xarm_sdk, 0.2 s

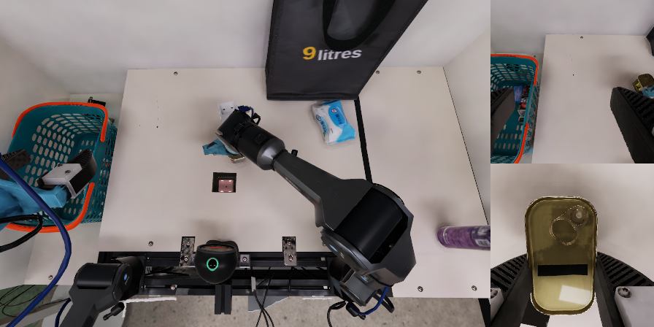R 330 0 195, 23 6 -97, 24 -97 -1, 53. L 211 283 470, 78 -2 -63, -1 -100 2, 95. Camera 92 -33 827, 29 1 -96, 0 -100 -1
right.set_servo_cartesian([329.8, 0.4, 194.8, -179.7, -13.7, 13.9])
right.set_gripper_position(472)
left.set_servo_cartesian([210.5, 282.8, 470.4, 178.4, -51.0, 0.5])
left.set_gripper_position(850)

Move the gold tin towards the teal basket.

right.set_servo_cartesian([329.7, 2.7, 179.6, -180.3, -13.7, 14.8])
right.set_gripper_position(376)
left.set_servo_cartesian([210.6, 282.8, 470.4, 178.4, -51.0, 0.6])
